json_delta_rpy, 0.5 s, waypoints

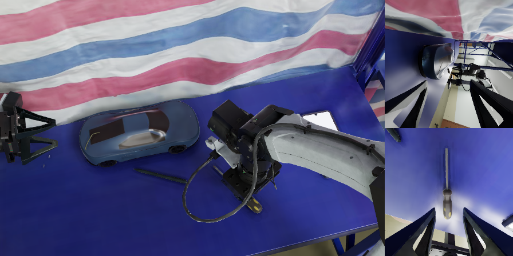R 253 -170 50, 1 0 -100, 48 -88 0, 52. L 445 211 106, 3 -97 -25, 2 -25 97, 78. Camera -22 10 833, 49 -11 -86, -23 -97 0

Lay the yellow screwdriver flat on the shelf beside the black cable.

{"right": {"position": {"x": -3.4, "y": -1.3, "z": -26.3}, "rotation": {"roll": -0.6, "pitch": 1.5, "yaw": -0.4}}}
